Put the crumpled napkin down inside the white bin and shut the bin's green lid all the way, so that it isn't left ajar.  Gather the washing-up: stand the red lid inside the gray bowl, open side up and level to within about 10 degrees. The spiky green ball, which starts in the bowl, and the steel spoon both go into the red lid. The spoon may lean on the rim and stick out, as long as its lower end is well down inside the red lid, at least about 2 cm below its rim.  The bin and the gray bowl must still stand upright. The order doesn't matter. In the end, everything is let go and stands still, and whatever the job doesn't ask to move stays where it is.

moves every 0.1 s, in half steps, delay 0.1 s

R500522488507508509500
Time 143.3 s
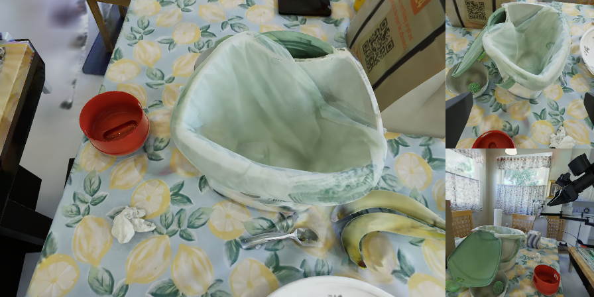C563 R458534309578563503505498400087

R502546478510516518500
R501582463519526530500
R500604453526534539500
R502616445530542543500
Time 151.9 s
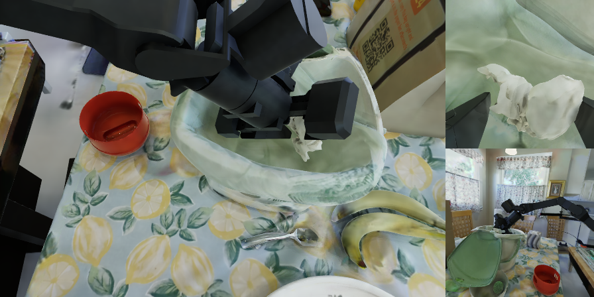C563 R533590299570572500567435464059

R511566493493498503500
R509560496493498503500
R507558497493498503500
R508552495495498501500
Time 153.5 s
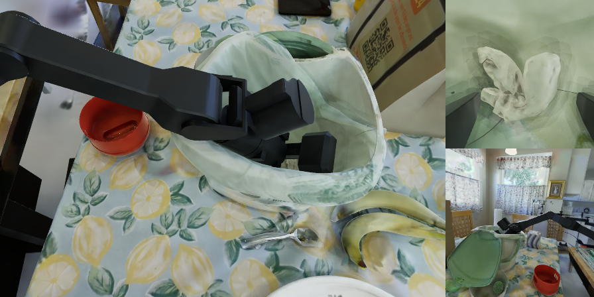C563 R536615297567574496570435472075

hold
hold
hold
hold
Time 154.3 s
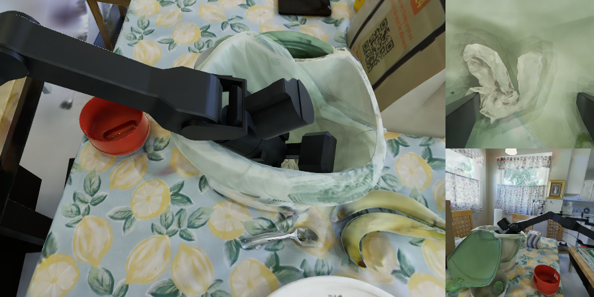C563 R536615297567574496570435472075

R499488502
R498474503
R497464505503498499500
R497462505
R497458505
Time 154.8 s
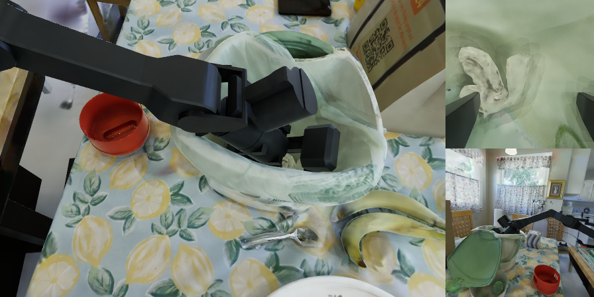C563 R536609298567574497570435472075

R496454507503498499500
R496444507505498499496
R494444510
R492440509505498499500
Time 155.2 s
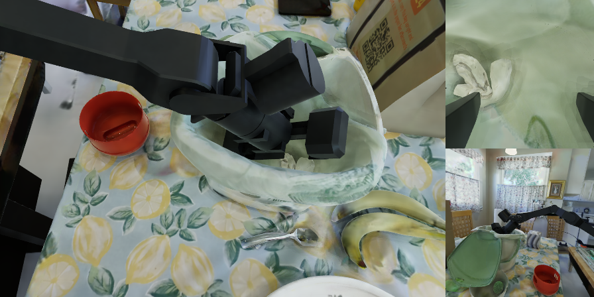C563 R535598299567574500571436471067

R492440509
R488436512504496498500
R485430517505496496500
R482424519505492496500
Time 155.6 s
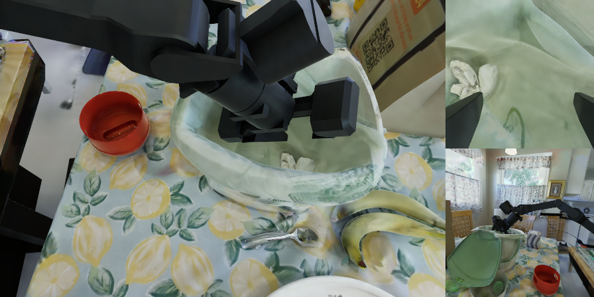C563 R533585301569572503570435470071

R477424523502490497500
R465422531498488496496
R455424536496486495500
R435432550489482491500
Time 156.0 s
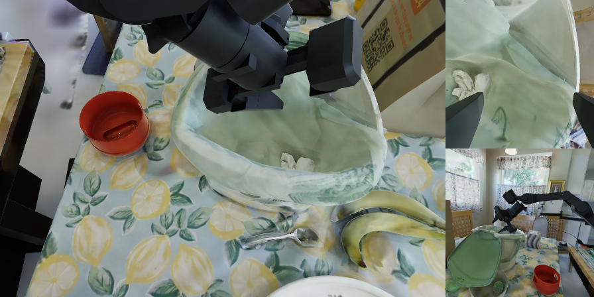C563 R527569307571570508570433476063

R421438558482478487500
R410456572477478484500
R406464577474480482500
R411484575472482484500
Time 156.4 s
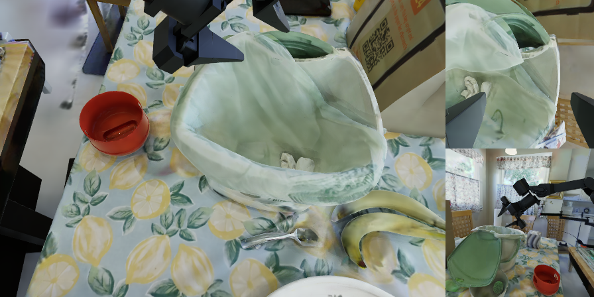C563 R509559321576564510565424496066

R420500571472482484500
R439520564472482484500
R453534560474484485500
R467562564469480482500
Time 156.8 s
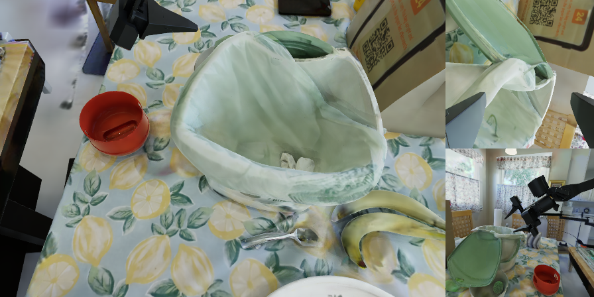C563 R497560333581558509556419517066

R475584569464476479500
R487598569460474477495
R494604564461476475495
R498600555465480477500
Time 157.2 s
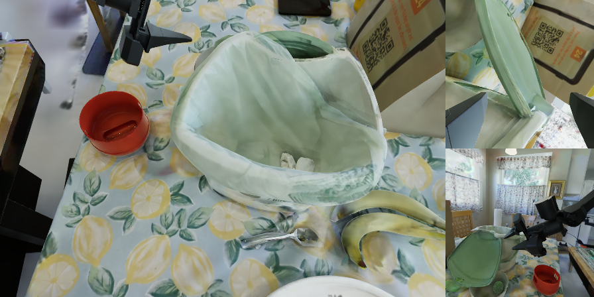C563 R493579348588546511536420548057

R499588548466482480500
R503568539472486484500
R502562532478488487500
R501544522485492491500
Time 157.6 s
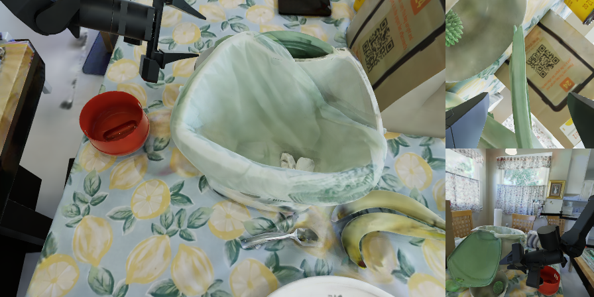C563 R493593356592538512521428566061

R501528517489494491500
R500512507496498495500
R501504503
hold
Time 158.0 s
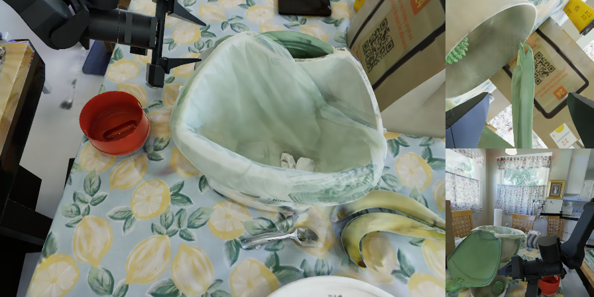C563 R493598359593535513515431571061

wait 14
R519506495497502501500
R541512490495506501500
R553512489497506501500
R555510493500506500500
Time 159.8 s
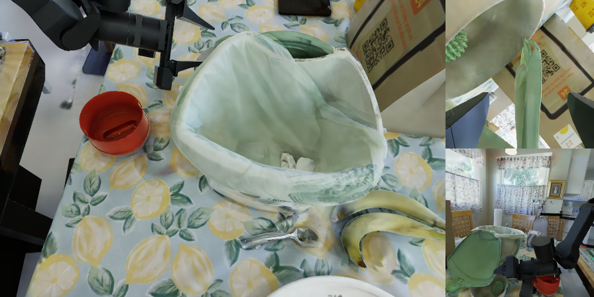C563 R498600358593535510518432571061

R544496505507506500500
R531486514513506498500
R516468535526504499500
R513450545537504501500
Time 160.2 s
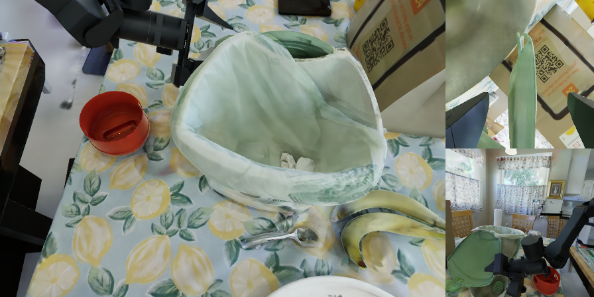C563 R506599359593535509520428566061

R509436547548508501500
R509426543556510500500
R508414533566514502500
R506406525575516503500
